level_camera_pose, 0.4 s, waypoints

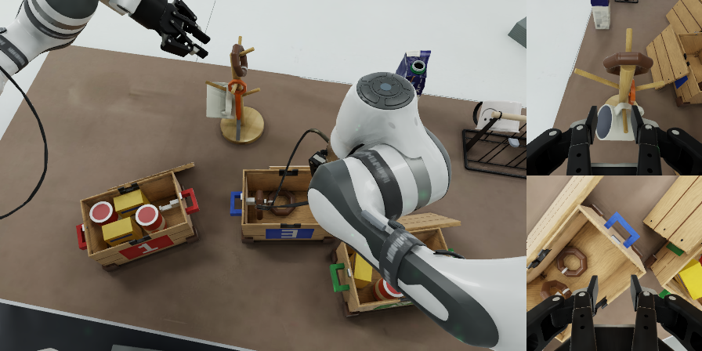R 137 693 305, -2 100 4, 71 4 -71, 40. L -139 597 630, 70 72 -3, -6 1 -100, 42. Camera 880, -1 89 45, 100 1 0
R534673326498600504571504429040 L465649407570572497494501400042

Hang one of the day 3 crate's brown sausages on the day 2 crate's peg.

R518687339500600500600500498040 L466643403571570493491500400042
